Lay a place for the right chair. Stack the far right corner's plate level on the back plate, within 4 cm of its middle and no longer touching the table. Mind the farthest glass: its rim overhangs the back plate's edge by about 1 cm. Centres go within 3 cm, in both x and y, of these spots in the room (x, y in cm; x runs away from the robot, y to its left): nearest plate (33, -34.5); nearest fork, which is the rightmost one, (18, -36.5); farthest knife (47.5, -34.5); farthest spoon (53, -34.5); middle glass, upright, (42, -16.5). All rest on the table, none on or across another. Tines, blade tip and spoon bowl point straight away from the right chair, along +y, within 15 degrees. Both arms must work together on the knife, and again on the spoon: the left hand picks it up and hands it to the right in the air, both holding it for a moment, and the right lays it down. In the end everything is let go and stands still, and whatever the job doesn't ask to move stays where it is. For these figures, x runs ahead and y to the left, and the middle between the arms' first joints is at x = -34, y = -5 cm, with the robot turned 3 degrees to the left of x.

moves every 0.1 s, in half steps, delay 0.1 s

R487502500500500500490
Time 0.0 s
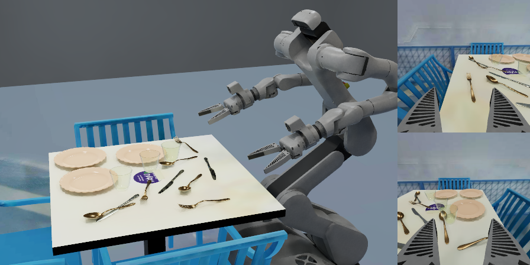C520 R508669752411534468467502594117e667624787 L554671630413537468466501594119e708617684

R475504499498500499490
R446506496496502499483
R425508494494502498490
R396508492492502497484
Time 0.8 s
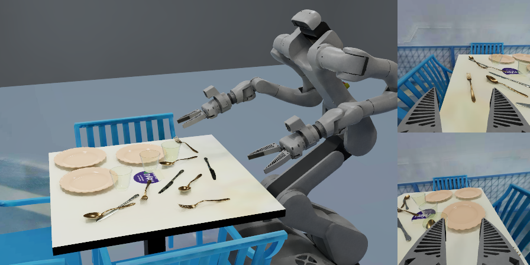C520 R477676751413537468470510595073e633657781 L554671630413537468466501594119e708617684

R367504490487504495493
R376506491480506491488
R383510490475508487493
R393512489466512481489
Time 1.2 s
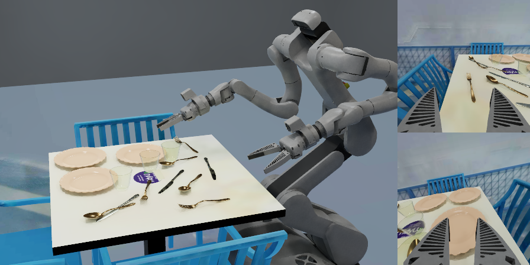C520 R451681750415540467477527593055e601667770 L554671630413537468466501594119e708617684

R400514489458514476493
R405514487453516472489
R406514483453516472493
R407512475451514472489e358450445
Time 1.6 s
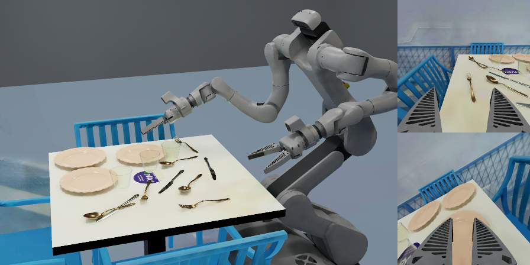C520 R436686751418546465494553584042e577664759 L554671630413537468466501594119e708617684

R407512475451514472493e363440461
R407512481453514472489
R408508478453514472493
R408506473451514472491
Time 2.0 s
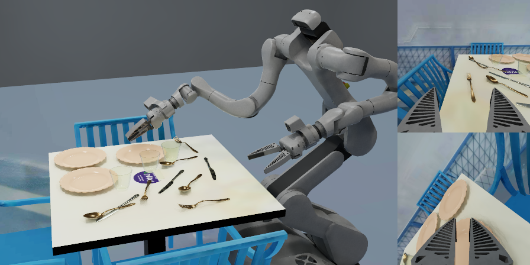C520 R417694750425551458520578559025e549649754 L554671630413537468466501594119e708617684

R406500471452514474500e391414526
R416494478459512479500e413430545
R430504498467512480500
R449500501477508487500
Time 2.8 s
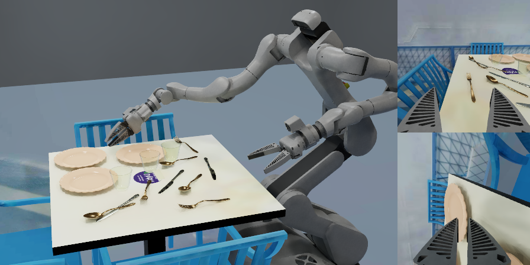C520 R400696746430549449540587529021e529632762 L554671630413537468466501594119e708617684

hold
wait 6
R492506497
R488512493
R478522486
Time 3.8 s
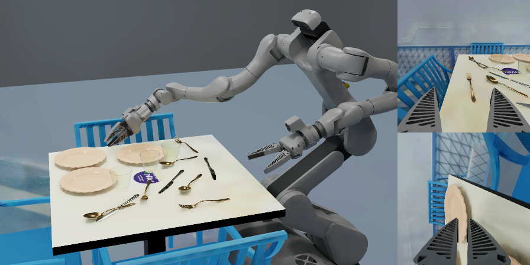C520 R398697745429549449540587528021e528631764 L554671630413537468466501594119e708617684

R470530483
R470524483
R471514487
R471504485
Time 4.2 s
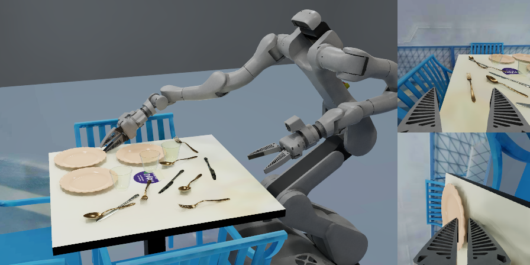C520 R392703741430549449540587529021e523623770 L554671630413537468466501594119e708617684

R474500489
R481494493501500498490
R488492493502502501490
R493492495
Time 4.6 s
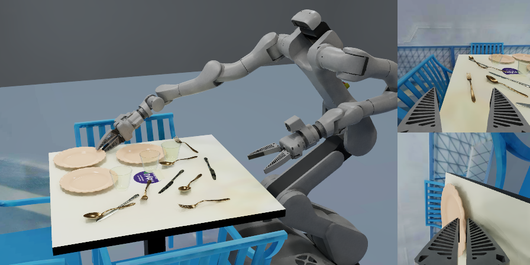C520 R389702740429550450540587529010e520616774 L554671630413537468466501594119e708617684

R499498496
hold
hold
hold
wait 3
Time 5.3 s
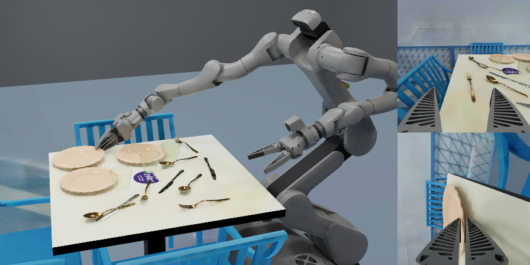C520 R389702739429549450540587529010e519616774 L554671630413537468466501594119e708617684

hold
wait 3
R500498500500500500491
R500498500500500500491
R501496503500500500492
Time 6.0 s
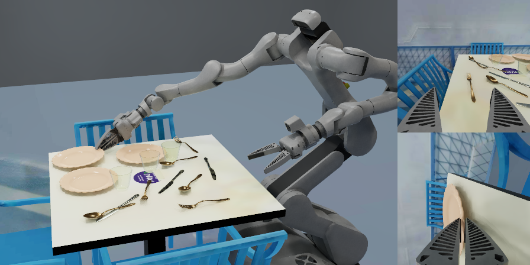C520 R389701739429549450540587529008e520617773 L554671630413537468466501594119e708617684

R503492503499500502493
R507478505495500509493e531568456
R512470502491502514493e538576454
R517472500489500513494
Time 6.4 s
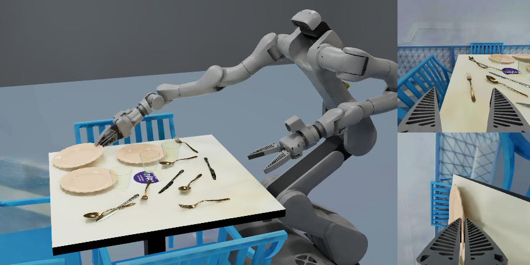C520 R389696740426543449535590525006e523624769 L554671630413537468466501594119e708617684

R515466499488500515495
R509466503489500513500
R508478503492500510496
R503488503496500505496
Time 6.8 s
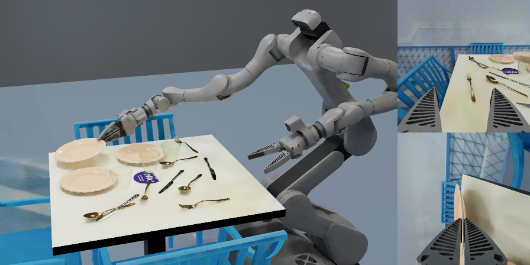C520 R392690740423533446527594520005e527631765 L554671630413537468466501594119e708617684

R499494504
R497496501
R497496501
R497494501
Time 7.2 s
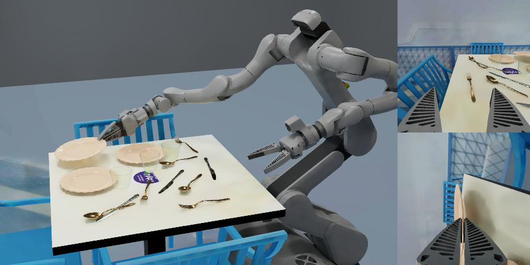C520 R392690740423533445527594519005e528631765 L554671630413537468466501594119e708617684

R497494503
R497494503
R497496501
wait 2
R502498488
R504498476
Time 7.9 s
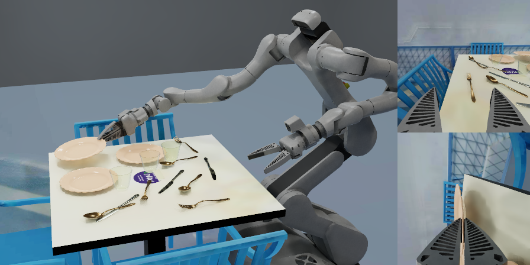C520 R391689740423532446526595519005e528632764 L554671630413537468466501594119e708617684

R513504447498496499496
R520510426498492499496e512510472
R524512409497490501496
R525512403499490502496
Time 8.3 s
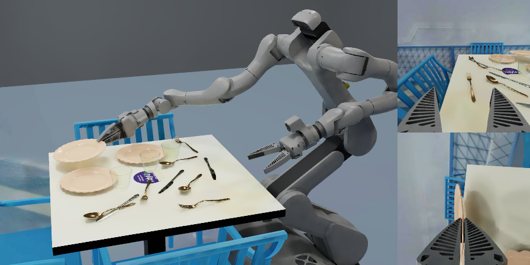C520 R394689725425530441524595518005e530633758 L554671630413537468466501594119e708617684

R526512399500490500496
R526512399500490500496
R526514399500490500496
R526514399500492500496
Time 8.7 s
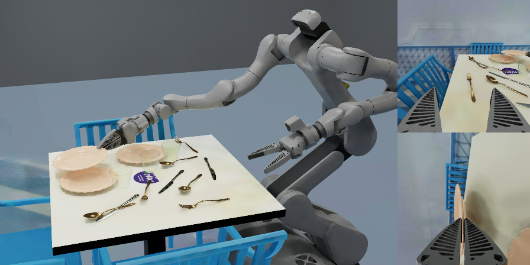C520 R398690705428529437522596519005e533634751 L554671630413537468466501594119e708617684

R529516406500492500496
R531518415500492500496
R528524440
R530528453
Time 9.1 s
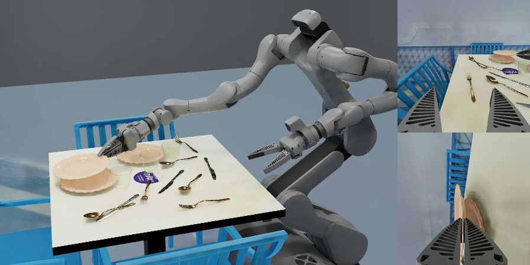C520 R403692691431528434521596519005e536635746 L554671630413537468466501594119e708617684

R525526471
R519524481e517520500
R512522491e510516508
R508526503
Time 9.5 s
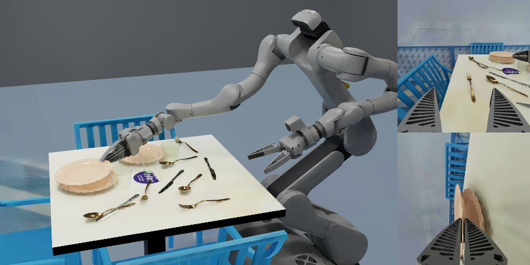C520 R405695688431528434521596519005e539637744 L554671630413537468466501594119e708617684

R506518502
R505508498
R504508499
R504506499
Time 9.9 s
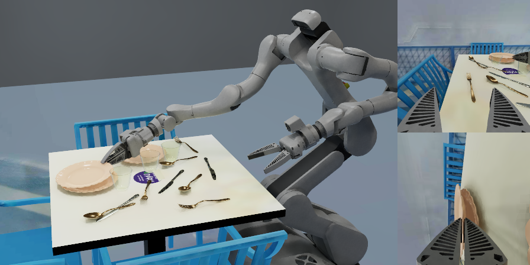C520 R406696688431529434521596519005e539637744 L554671630413537468466501594119e708617684

R503504499
hold
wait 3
R500500500501500498515
R499500497503500497515
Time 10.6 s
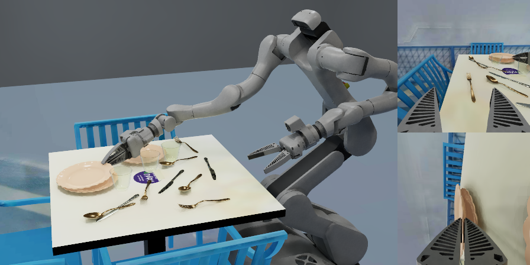C520 R406697688431530434522595520011e539637744 L554671630413537468466501594119e708617684

R496494494507500492532
R492488493510500489522
R487482489516498485531
R488486487519498481522
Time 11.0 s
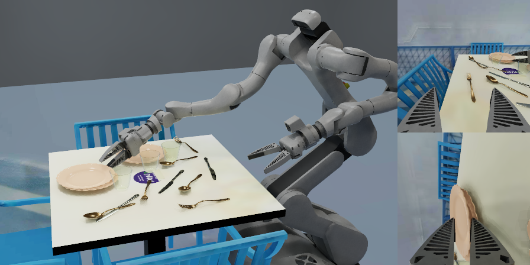C520 R405696687435543437531591529050e537633741 L554671630413537468466501594119e708618683

R491484490518500481515e479462486 L488502498500498500492
R495486492517500483506e482466491 L475504497503498499492
R502492505514500486500 L449508494503496497488
R508492513510500491500 L427508491503494497492
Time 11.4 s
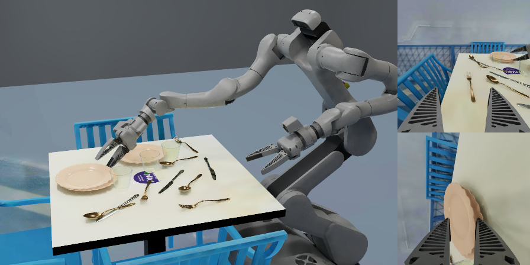C520 R405695686440555442540583538059e535628739 L550673630414539467464500593106e703627682

R517484519506500496484 L401508486504494499487
R525478524503500497483 L383508481504492499492
R537474533500500500487 L373512480505490498487
R545470540498502499500e543542486 L370510478505490498492
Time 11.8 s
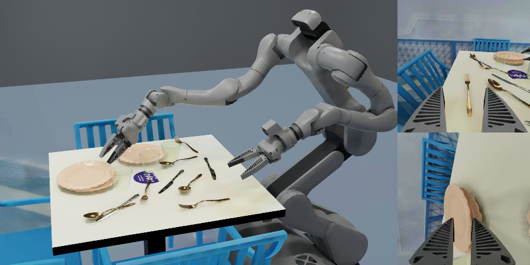C520 R410689692441557443542582539039e540631735 L527678628418544464459497591085e677653676

R558476553497506501495e557552484 L370508478507490498487
R567486567499508502500 L371508479508490496492
R581498576499510502500 L371510481508490496487
R586502580497512503500 L370510483507490498492
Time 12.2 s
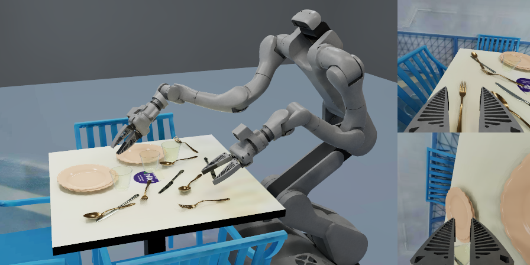C520 R423683705436554446541584535034e553641733 L503683624422549461452494588066e645666673

R594514587497514503495 L369510485507490498487e350508484
R595526596499514502495e607584534 L371512485508490496492e356496480
R596534599500514500495 L371512485508490496487
R593538602500512500500 L371512485508490496492
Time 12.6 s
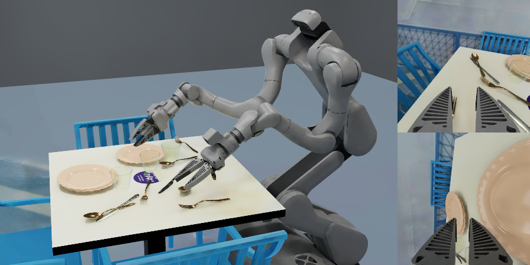C520 R438684719430551449541586530028e568652736 L482687621426553458446492584050e621667671

R593538595500510500500 L368508489508490496487
R592542593500506500500e593552559 L371506487508490496492e376456466
R593544591501506498495e597550573 L370504489507492498489e383448453
R591548596503506497495 L376506479505490498494
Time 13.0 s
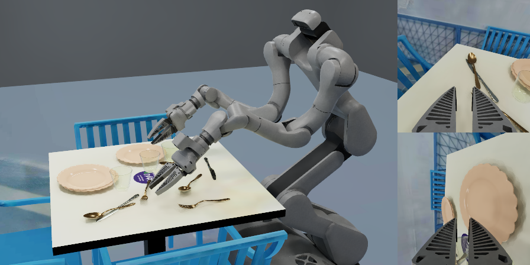C520 R455689736427549452541587526024e585661745 L458692619431558457440489580033e597659667

R580540580 L391504484505492498500
R567534569503504499500e581520565 L401496496506494500500
R546522544e574516565 L429494496504496499500e439446452
R537524539 L449492499e458456453
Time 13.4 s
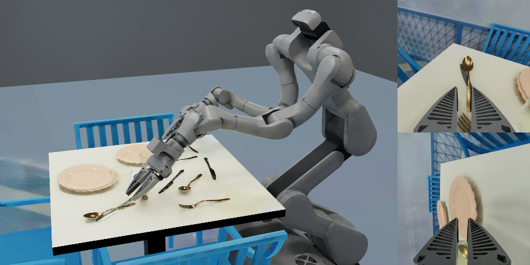C520 R468695749426549454542587525021e599666756 L439694618435562456437487576029e581648660

R519512519 L481494481
R507504511e514502514 L494496487
R502500505e509502510 L499496497
hold
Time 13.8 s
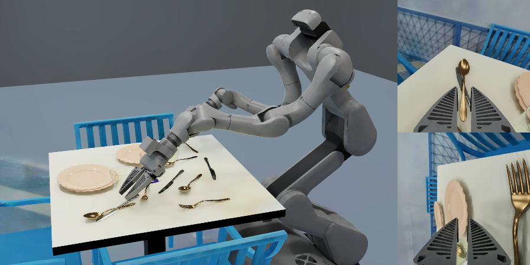C520 R470696751426550455543587525021e603667760 L438694616435562455436488576029e578645656

hold
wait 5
R492508499 L493506495
R487514495 L488510493500498500500
R474524489499502502500e506504525 L479522488499498502495
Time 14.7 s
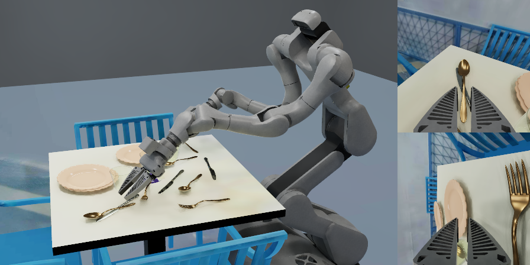C520 R468697750426549454542587525021e604667762 L436695615435561455436487576028e576643654

R464530483e505506534 L473528482499498502495e480470467
R470538494 L476528479e479466463
R472526490 L480520472497496501500
R470508483e488504521 L485514482
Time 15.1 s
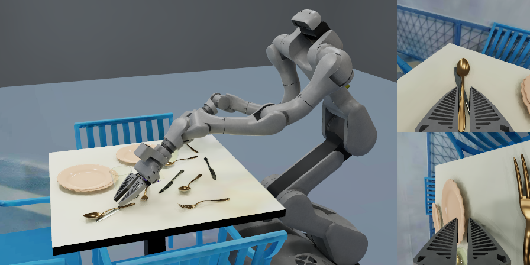C520 R463702748425549455542587525021e603667765 L432700612435561454435487575023e573638651

R470502483e490504526 L486512493
R481504495503500499490 L492508493
R489504496500500500490 L494506494
R491496497500500500485 L498506495500500500493e497490484
